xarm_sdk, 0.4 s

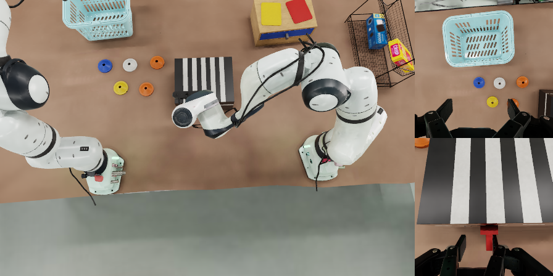R 209 84 80, 35 -2 -94, -4 -100 1, 45. L 594 477 475, 4 3 -100, -2 -100 -3, 89. Camera -156 16 1217, 20 0 -98, -6 -100 -1
right.set_servo_cartesian([208.9, 84.0, 79.9, 179.4, -20.4, -2.0])
right.set_gripper_position(429)
left.set_servo_cartesian([593.6, 477.2, 475.4, -178.1, -2.1, -1.1])
left.set_gripper_position(850)

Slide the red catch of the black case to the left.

right.set_servo_cartesian([209.9, 120.4, 79.0, 179.8, -19.9, -1.6])
right.set_gripper_position(426)
